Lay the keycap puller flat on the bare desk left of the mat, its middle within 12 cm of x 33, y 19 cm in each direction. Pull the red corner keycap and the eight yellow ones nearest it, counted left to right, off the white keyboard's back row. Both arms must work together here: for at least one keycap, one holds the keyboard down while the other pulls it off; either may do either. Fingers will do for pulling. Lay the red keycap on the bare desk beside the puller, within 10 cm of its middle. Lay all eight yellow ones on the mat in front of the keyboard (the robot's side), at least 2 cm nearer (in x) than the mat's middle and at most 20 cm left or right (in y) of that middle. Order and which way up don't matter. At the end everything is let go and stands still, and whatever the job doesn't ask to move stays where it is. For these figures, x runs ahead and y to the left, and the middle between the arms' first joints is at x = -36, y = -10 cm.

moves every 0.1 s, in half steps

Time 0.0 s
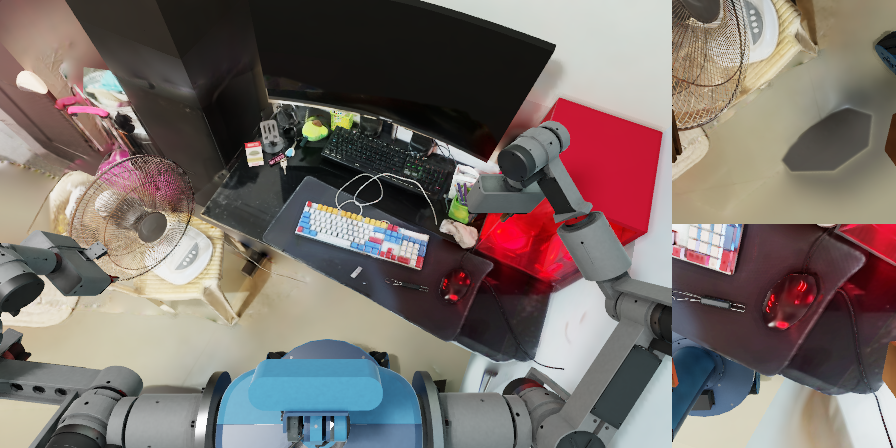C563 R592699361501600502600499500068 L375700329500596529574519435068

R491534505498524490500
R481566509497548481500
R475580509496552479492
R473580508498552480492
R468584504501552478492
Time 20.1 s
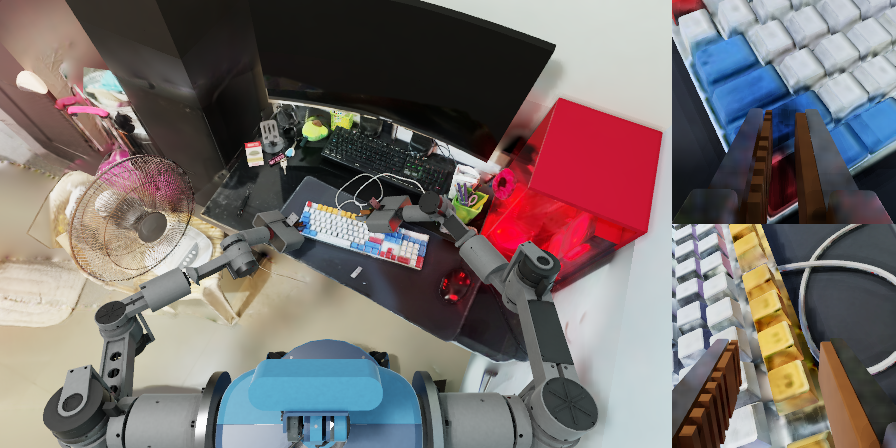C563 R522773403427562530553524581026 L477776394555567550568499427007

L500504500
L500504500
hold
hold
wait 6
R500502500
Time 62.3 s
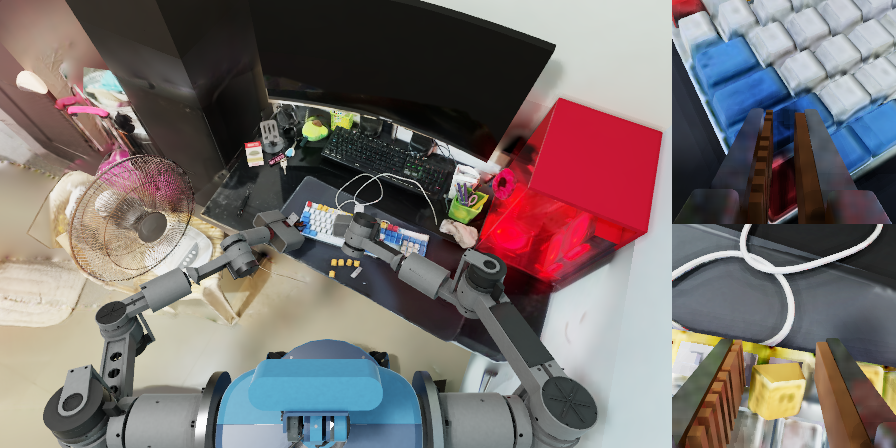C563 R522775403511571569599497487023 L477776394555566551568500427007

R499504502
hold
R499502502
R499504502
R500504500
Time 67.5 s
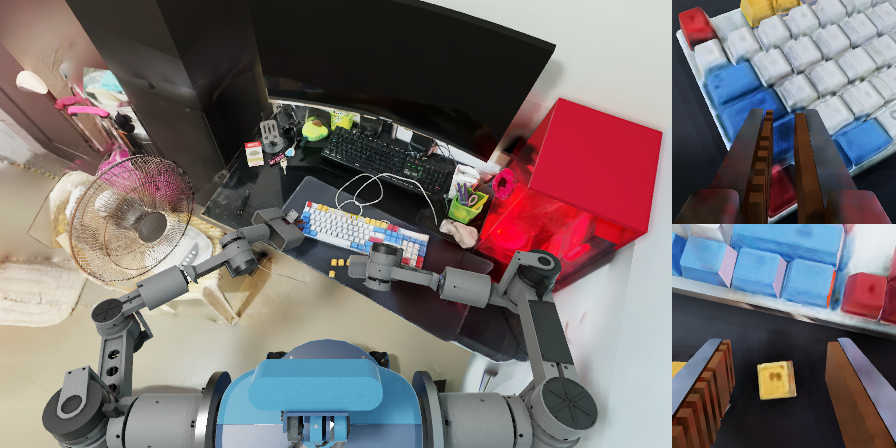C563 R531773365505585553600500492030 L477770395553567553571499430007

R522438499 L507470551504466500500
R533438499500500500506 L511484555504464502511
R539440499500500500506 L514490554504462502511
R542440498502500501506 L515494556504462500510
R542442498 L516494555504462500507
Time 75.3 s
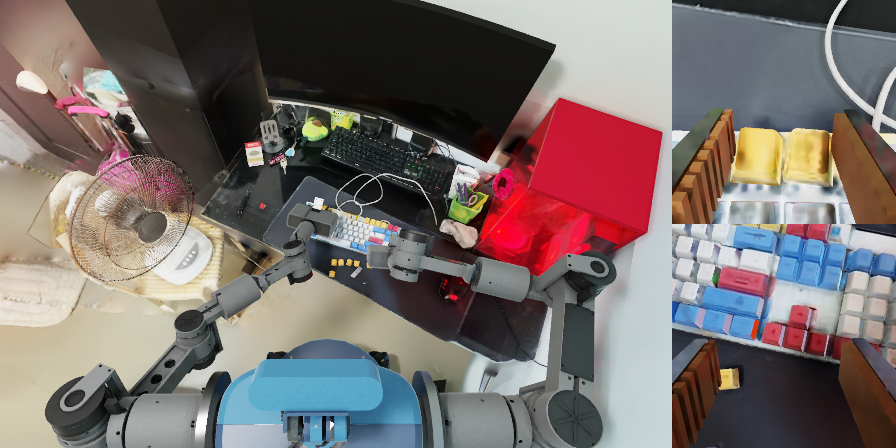C563 R542754364504584554600500492039 L492775412523560576596500471032

L500500500500500500495
L502500501500500500495
L501500498500500500505
hold
hold
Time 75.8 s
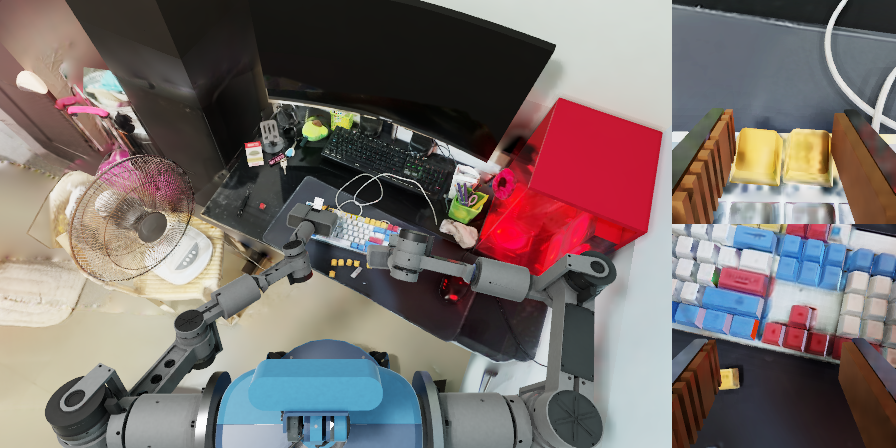C563 R542754364504584554600500492039 L492775412523560577596500471032

hold
hold
L500496500
L499492502
L500490500
L500488500
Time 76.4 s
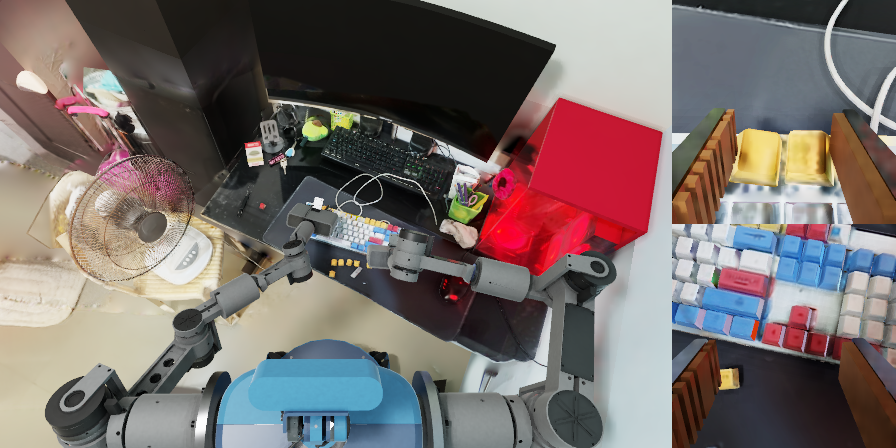C563 R542754364504584554600500492039 L492774412522561576596500472031

L500494500
hold
hold
hold
L500476489500504500500
L501452478500506500500
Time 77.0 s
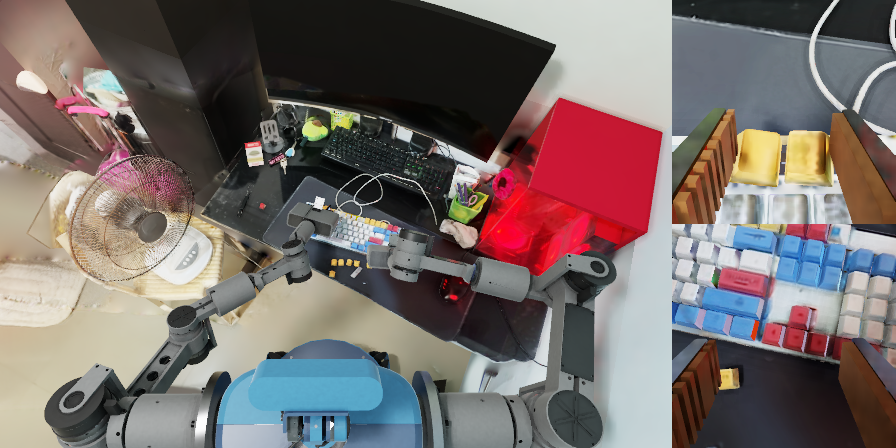C563 R542754364504584554600500492039 L493770410525561576595500469030

L494470437502518501500
L496498394500530500500
L488510380500532500500
L493508379500532500500
L493516388500530500500
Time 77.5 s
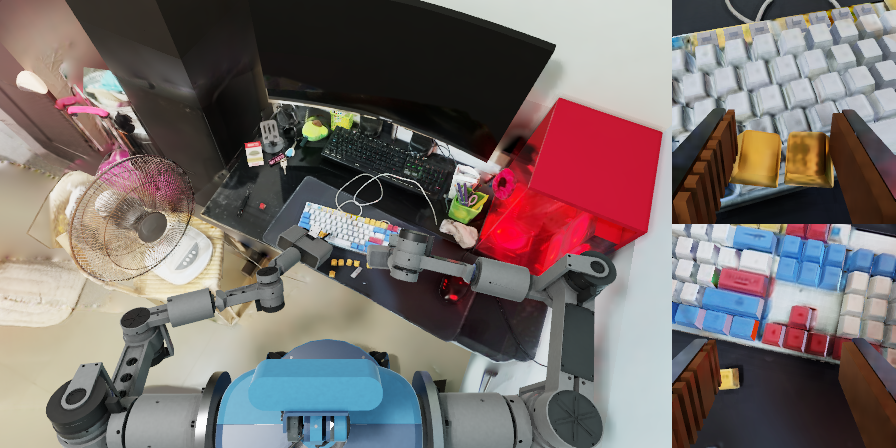C563 R542754364504584554600500492039 L494769382544560567583500445030

L494524397500526500500
L496540424500514500500
L496554448
L497544471
L498530488
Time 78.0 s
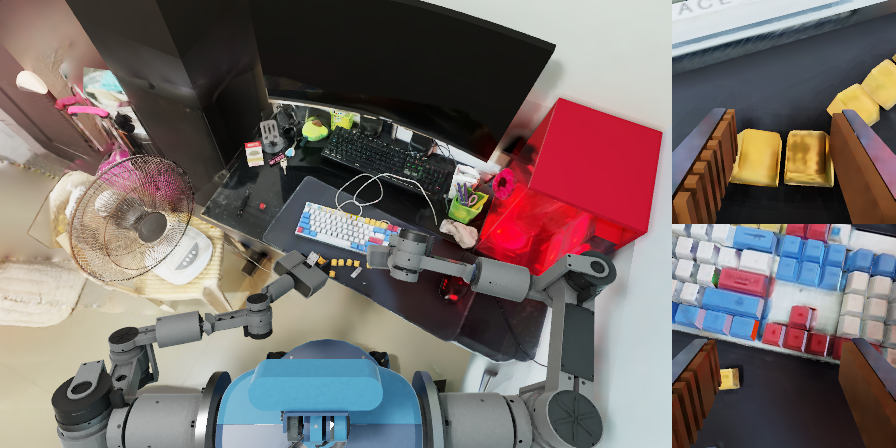C563 R542754364504584554600500492039 L493779366550560562578500437030

L499516497500502500514
L501504498500502500510
hold
hold
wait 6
L498470499
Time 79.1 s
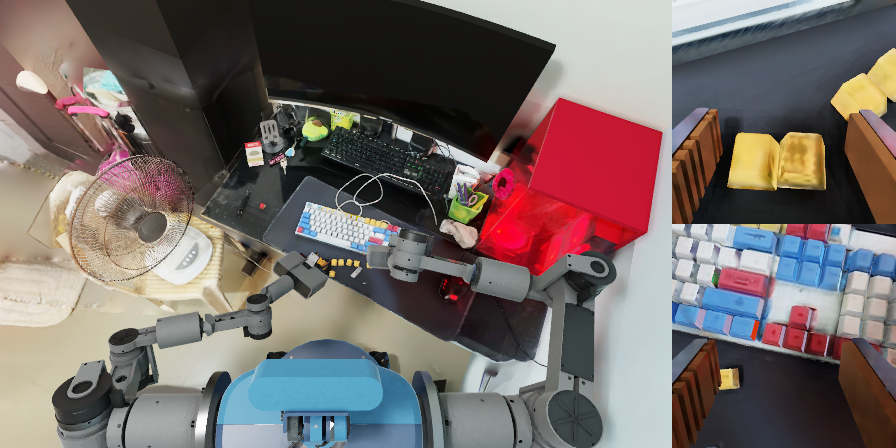C563 R542754364504584554600500492039 L493779366551560562577500437041

L497440497
L481432479
L465434459
L454438450500498500504
L453438447
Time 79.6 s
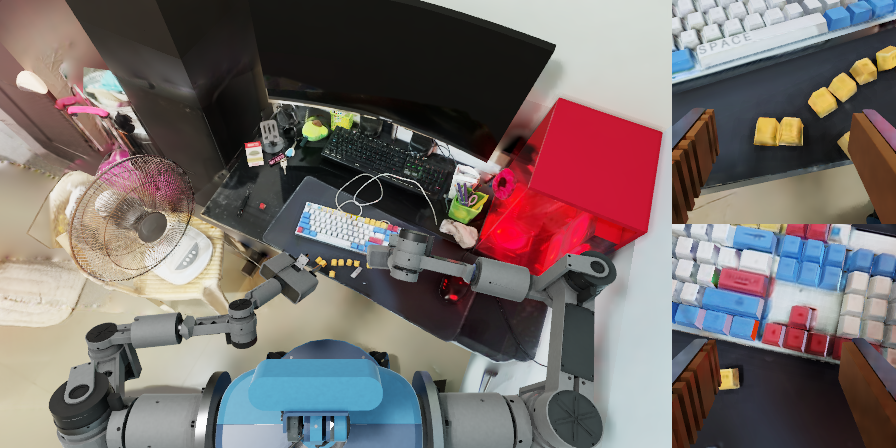C563 R542754364504584554600500492039 L486762357551560562577500437044

L471466470
L492492494
hold
hold
hold
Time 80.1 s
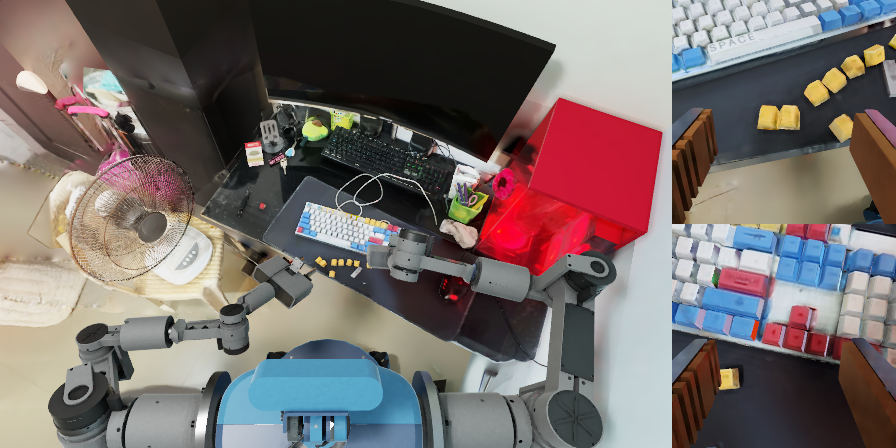C563 R542754364504584554600500492039 L484759354551560562577500437044

hold
hold
hold
hold
hold
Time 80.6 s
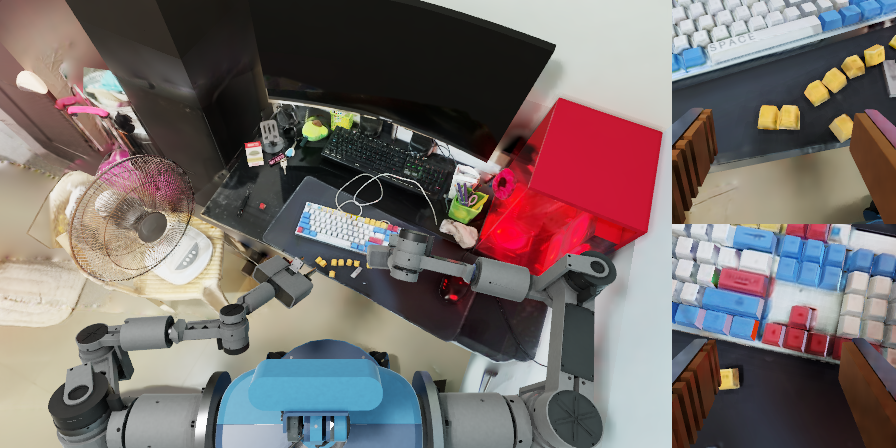C563 R542754364504584554600500492039 L484759354551560562577500437044

hold
hold
hold
hold
hold
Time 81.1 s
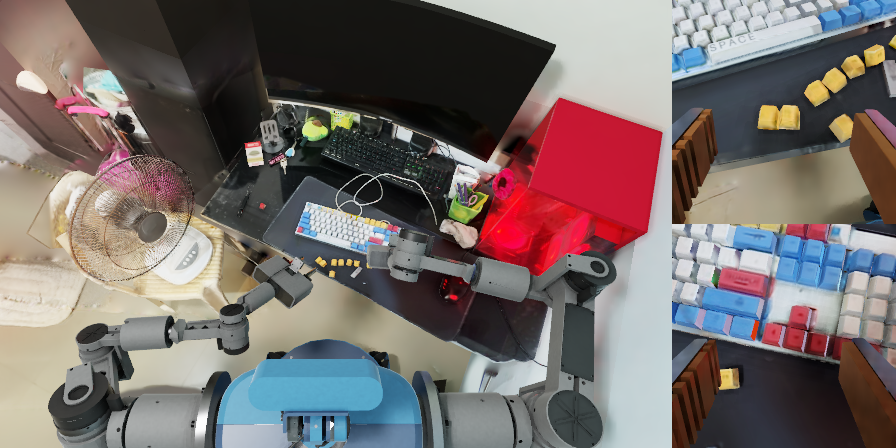C563 R542754364504584554600500492039 L484759354551560562577500437044

done
